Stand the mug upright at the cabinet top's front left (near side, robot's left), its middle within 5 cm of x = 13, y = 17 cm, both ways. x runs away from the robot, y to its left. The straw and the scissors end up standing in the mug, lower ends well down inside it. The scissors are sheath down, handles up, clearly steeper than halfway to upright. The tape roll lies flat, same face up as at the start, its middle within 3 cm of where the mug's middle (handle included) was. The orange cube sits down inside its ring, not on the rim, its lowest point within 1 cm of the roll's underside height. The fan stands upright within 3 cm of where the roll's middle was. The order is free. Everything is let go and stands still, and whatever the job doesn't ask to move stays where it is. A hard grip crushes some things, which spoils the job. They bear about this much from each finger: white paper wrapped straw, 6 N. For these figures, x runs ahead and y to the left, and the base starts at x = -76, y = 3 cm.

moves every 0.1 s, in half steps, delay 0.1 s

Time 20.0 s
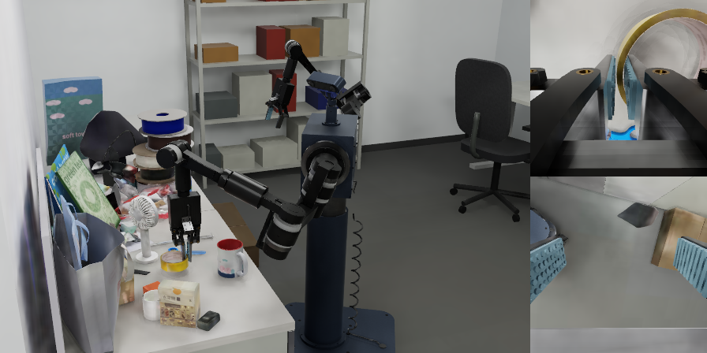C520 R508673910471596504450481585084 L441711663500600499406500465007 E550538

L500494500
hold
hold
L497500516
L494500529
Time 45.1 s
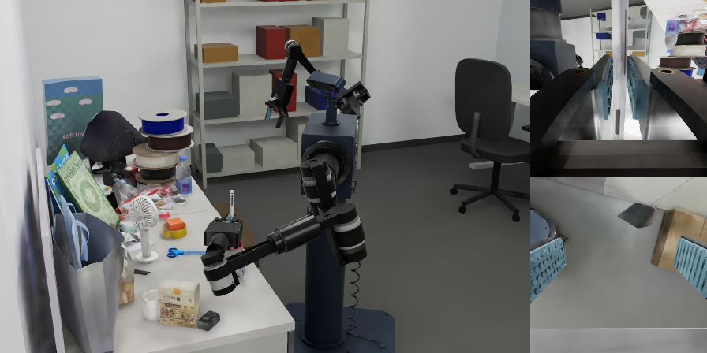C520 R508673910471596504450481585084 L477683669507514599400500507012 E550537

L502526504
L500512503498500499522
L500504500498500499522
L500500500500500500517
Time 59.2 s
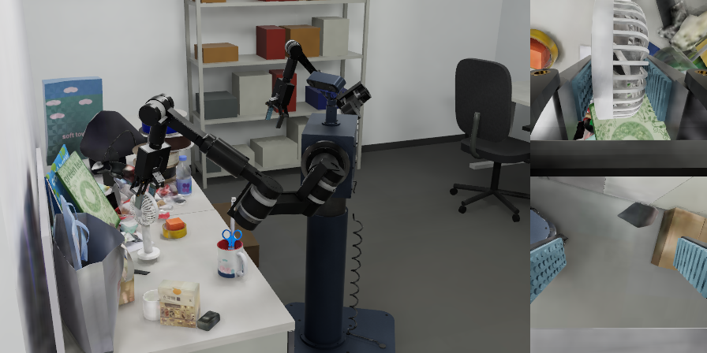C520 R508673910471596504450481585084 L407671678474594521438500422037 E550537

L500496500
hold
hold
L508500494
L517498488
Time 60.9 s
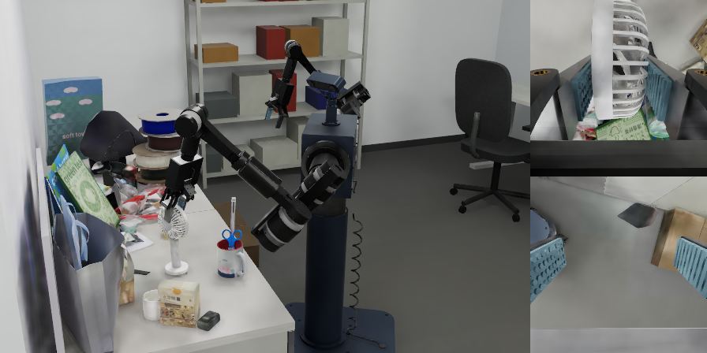C520 R508673910471596504450481585084 L433676658474594521438500422037 E550537

L500500500500500500524
L500500500500500500511
hold
hold
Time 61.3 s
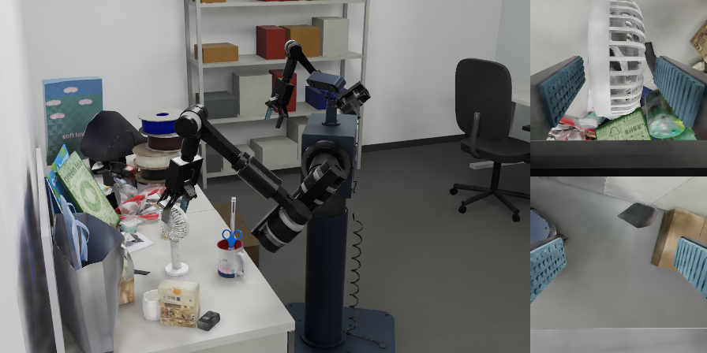C520 R508673910471596504450481585084 L433676658474594521438500422060 E550537

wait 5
L504486498
L508474494
L515450489
L519430484
L515440489
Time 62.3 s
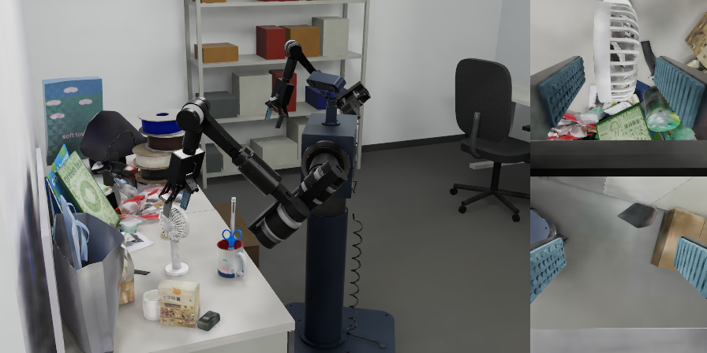C520 R508673910471596504450481585084 L436666656473594521438500422060 E550537

L509460492
L504482495
L501496498
hold
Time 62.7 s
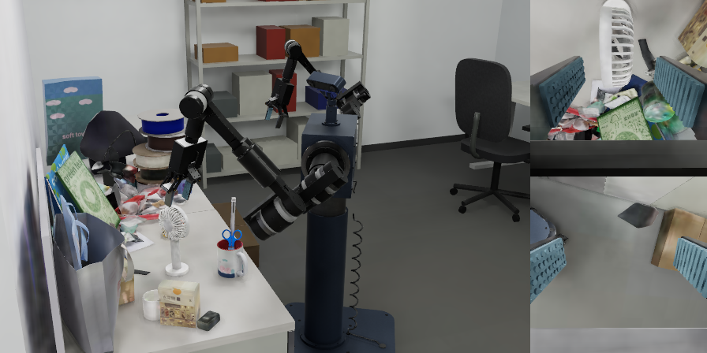C520 R508673910471596504450481585084 L437661655473594521438500422060 E550537

hold
hold
hold
hold
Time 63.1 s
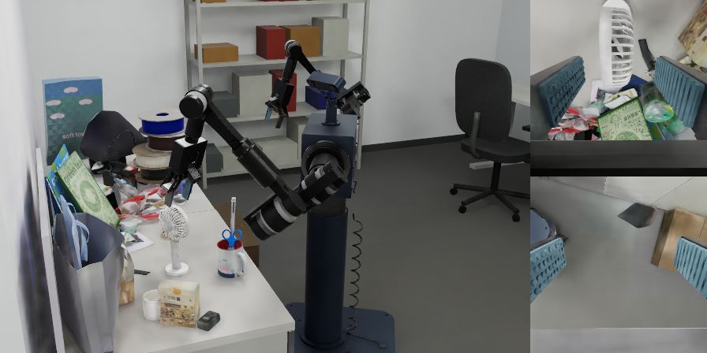C520 R508673910471596504450481585084 L437661655473594521438500422060 E550537

hold
hold
hold
hold
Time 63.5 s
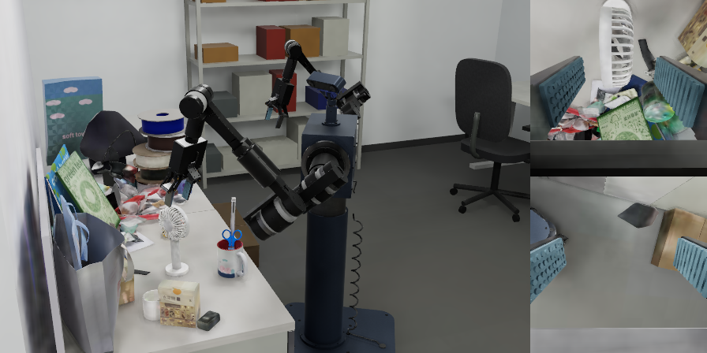C520 R508673910471596504450481585084 L437661655473594521438500422060 E550537

hold
hold
hold
hold
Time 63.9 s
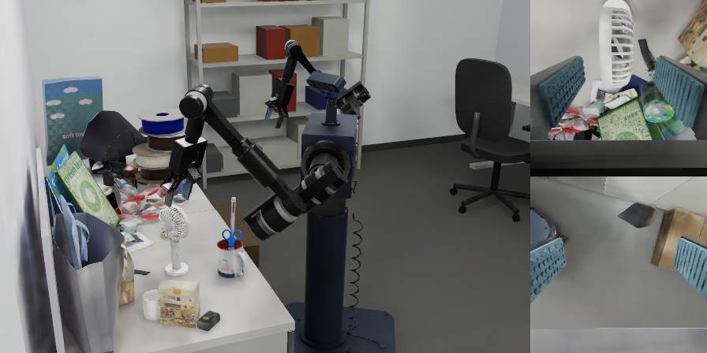C520 R508673910471596504450481585084 L437661655473594521438500422060 E550537

done
